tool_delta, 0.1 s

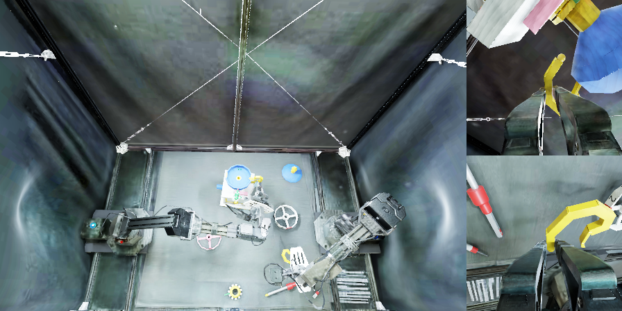R 289 1108 90, 8 96 26, -18 -24 95, 8. L 142 1041 398, -5 13 99, -71 -70 6, 7. Camera 1236, 3 89 46, 100 -3 0

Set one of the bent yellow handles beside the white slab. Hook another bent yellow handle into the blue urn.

R500500500500500500492 L505495502496498507493
